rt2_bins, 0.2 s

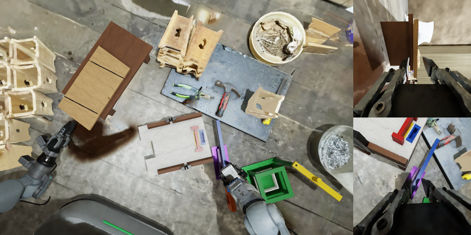R 400 -265 128, 30 28 -91, 88 -44 16, 27. L 297 381 126, 99 -14 0, 0 0 100, 36. Camera 423 -39 1003, 8 4 -100, 41 -91 0

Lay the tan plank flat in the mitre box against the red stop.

0 127 122 122 146 140 60 164 128 129 128 128 128 128 164
